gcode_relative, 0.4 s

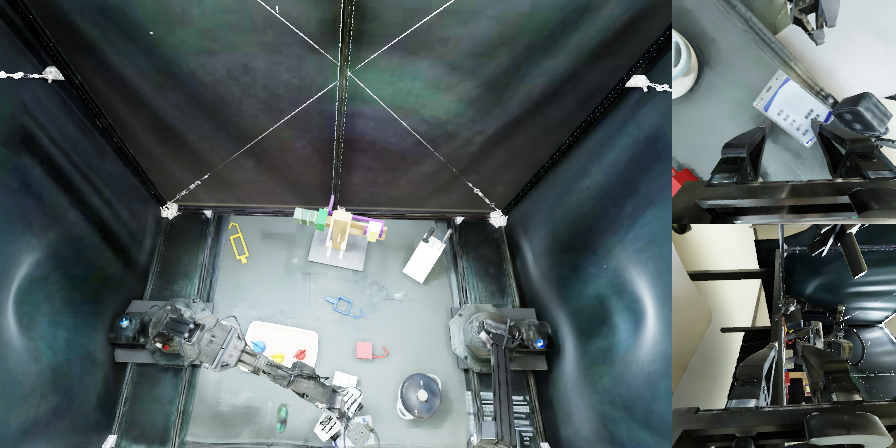R -383 -116 7, 40 92 -1, 1 0 100, 26. L -243 -50 12, -32 -34 -88, -73 69 0, 62. Camera -205 21 1227, 44 -2 -90, 1 -100 3

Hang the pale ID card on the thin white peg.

T1 G91 G1 X0.0 Y0.0 Z0.0 A0.0 B0.0 C0.0 S25.7
T2 G91 G1 X-0.6 Y-7.1 Z0.1 A-0.2 B0.7 C0.0 S62.0
